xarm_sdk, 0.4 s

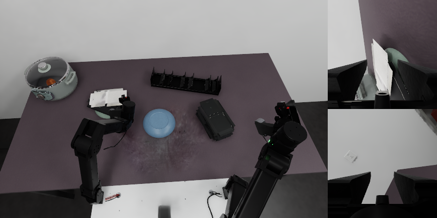R 229 -475 422, 80 -60 -5, -42 -49 -76, 44. L 506 211 65, 87 23 -45, -45 -4 -89, 57. Camera -97 -3 986, 51 -1 -86, -3 -100 -1
right.set_servo_cartesian([228.6, -475.5, 422.0, -93.9, -40.4, -124.4])
right.set_gripper_position(350)
left.set_servo_cartesian([506.5, 211.1, 64.6, -116.5, 4.0, -77.4])
left.set_gripper_position(458)

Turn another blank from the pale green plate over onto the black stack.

right.set_servo_cartesian([228.7, -475.5, 421.8, -93.9, -40.4, -124.4])
right.set_gripper_position(352)
left.set_servo_cartesian([540.9, 214.9, 61.9, -116.6, 4.0, -77.4])
left.set_gripper_position(464)
